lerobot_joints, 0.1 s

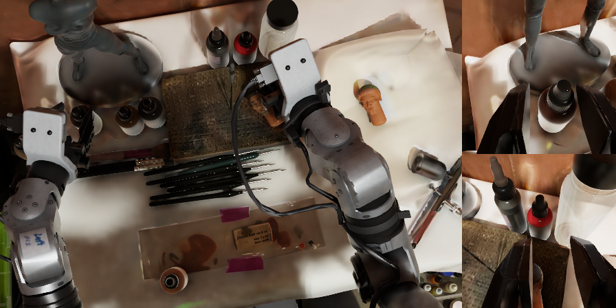R joints -40 -3 2 -14 13 75 -3, 389 -62 108, 78 26 -57, 31 -95 -1, 30. L joints -21 31 12 -5 -12 46 -26, 373 214 77, 84 -26 -48, -30 -96 1, 37. Camera 154 29 870, 16 -2 -99, -15 -99 0
{"right_j1.pos": -40.1, "right_j2.pos": -3.0, "right_j3.pos": 2.2, "right_j4.pos": -13.5, "right_j5.pos": 13.2, "right_j6.pos": 74.5, "right_j7.pos": -3.2, "right_grip.pos": 37, "left_j1.pos": -20.8, "left_j2.pos": 31.5, "left_j3.pos": 12.2, "left_j4.pos": -5.5, "left_j5.pos": -12.3, "left_j6.pos": 46.4, "left_j7.pos": -26.3, "left_grip.pos": 46}

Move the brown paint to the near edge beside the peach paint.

{"right_j1.pos": -40.7, "right_j2.pos": -0.2, "right_j3.pos": 4.2, "right_j4.pos": -9.9, "right_j5.pos": 11.6, "right_j6.pos": 70.0, "right_j7.pos": -5.2, "right_grip.pos": 35, "left_j1.pos": -20.8, "left_j2.pos": 31.3, "left_j3.pos": 11.9, "left_j4.pos": -5.5, "left_j5.pos": -12.4, "left_j6.pos": 46.3, "left_j7.pos": -26.4, "left_grip.pos": 46}
